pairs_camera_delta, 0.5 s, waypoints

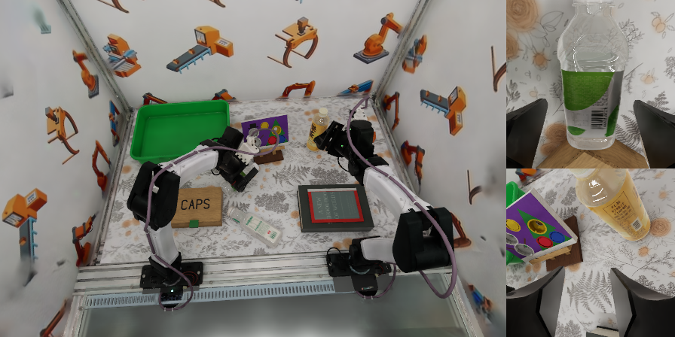R 245 -96 961, -25 -50 83, 88 24 42, 49. L -70 42 1037, 30 27 91, 67 62 -41, 95. Camera 950, -2 -52 -85

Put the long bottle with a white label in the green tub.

R: grip=+1 | L: position x=+6 y=+9 z=+25 rotation rx=+0.9 ry=+0.2 rz=-0.2 grip=+1
